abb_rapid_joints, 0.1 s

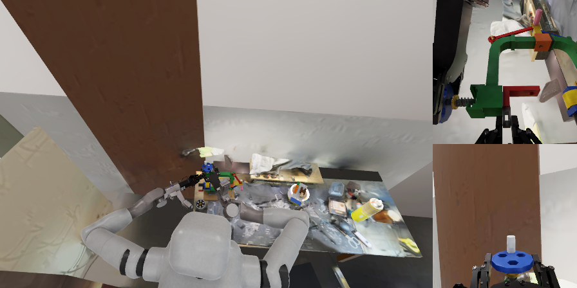R joints 68 38 -105 -110 48 -30 -51, 485 36 303, 78 56 28, 59 -81 -4, 58. L joints -40 60 68 -101 33 -14 17, 481 75 211, 57 -82 -2, -1 2 -100, 12. Camera -102 -39 1193, 65 4 -76, 8 -100 2
T_ROB_R: MoveAbsJ [68.4,38.0,-105.1,-109.5,48.4,-30.1,-50.6], vmax, fine, tool0;
T_ROB_R: g_MoveTo 58.0;
T_ROB_L: MoveAbsJ [-40.1,60.3,68.2,-101.1,33.3,-13.5,17.5], vmax, fine, tool0;
T_ROB_L: g_MoveTo 11.9;

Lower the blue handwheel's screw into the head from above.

T_ROB_R: MoveAbsJ [68.1,38.0,-105.2,-109.2,48.2,-30.4,-50.7], vmax, fine, tool0;
T_ROB_R: g_MoveTo 43.2;
T_ROB_L: g_MoveTo 0.0;
